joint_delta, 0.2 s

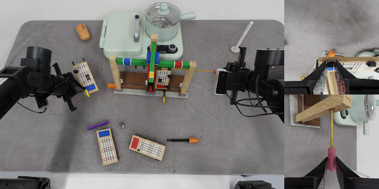R joints 0 73 56 -25 -15 -86, 379 -264 179, 69 22 -69, 71 -5 70, 14. L joints -3 84 61 -39 20 -121, 346 226 121, 39 -34 -85, 87 44 22, 10. Camera -2 -1 702, 49 1 -87, 1 -100 0

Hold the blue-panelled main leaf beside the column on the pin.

R500500500500500500486 L416353317638470597490
